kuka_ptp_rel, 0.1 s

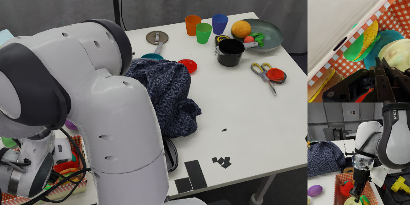R joints 6 24 36 -148 58 193 18, 388 261 60, 21 23 -95, 62 72 31, 4. Camera -175 33 965, 64 -17 -75, -25 -97 0

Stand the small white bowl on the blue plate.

PTP_REL {A1 0.01, A2 -0.01, A3 -0.01, A4 0.01, A5 0.08, A6 -0.03, A7 -0.07}
GRIP(0.0)
